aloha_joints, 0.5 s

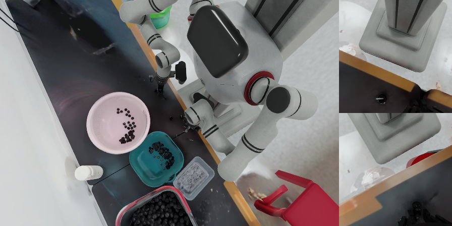R joints 43 99 -155 -111 -143 -88 120, 199 -142 24, 11 -5 -99, 45 89 0, 22. L joints -39 -106 147 105 135 89 -107, 154 101 18, -6 -2 -100, -38 93 1, 8. Camera 346 219 1046, -13 -22 -97, -86 50 0
[-0.679, -1.858, 2.569, 1.838, 2.364, 1.561, -1.866, 0.12, 0.743, 1.736, -2.697, -1.944, -2.496, -1.543, 2.097, 0.35]

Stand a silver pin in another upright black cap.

[-0.662, -1.869, 2.591, 1.805, 2.386, 1.524, -1.855, 0.10, 0.729, 1.744, -2.716, -1.906, -2.516, -1.508, 2.084, 0.15]
